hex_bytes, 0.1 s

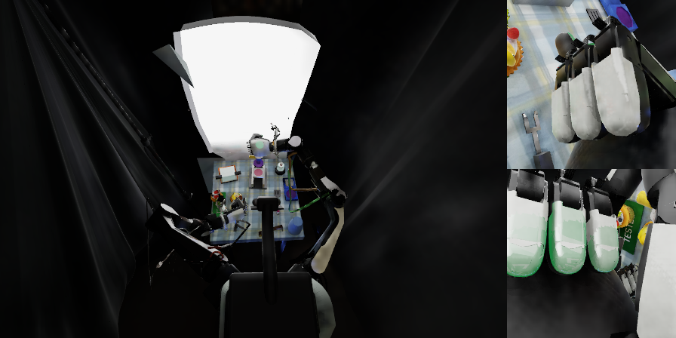R 25 940 777, -11 87 48, 97 0 22, 0, tips 50 89 64, 57 73 72, 27 85 -5, 45 78 -12, 57 80 -32. L -101 1162 565, -1 65 76, 100 0 1, 89, tips 31 -132 75, 37 -17 85, 18 -76 6, 34 -76 -8, 49 -75 -21. Camera 1256, 0 84 55, 100 0 0

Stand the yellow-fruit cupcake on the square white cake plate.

800800800800800800FFF8008008008008008008008008008008008008008008007F2806810800800800000800800800800800800800800800800800800800800800
